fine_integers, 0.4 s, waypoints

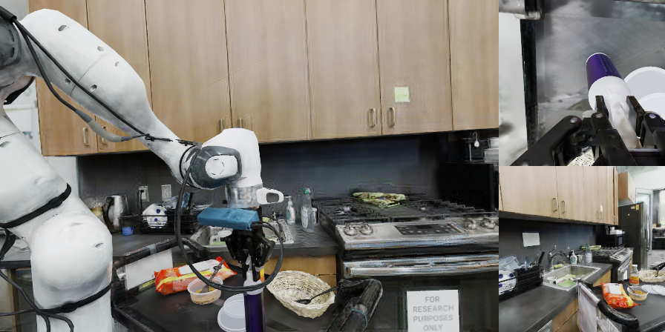R 300 -171 181, 1 1 -100, -1 100 1, 26. Camera -174 -537 459, 81 59 -3, 59 -81 -7
30048,-17112,18100,-145,31320,80,2635

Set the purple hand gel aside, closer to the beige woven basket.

29811,-17494,18328,-47,31432,9,19
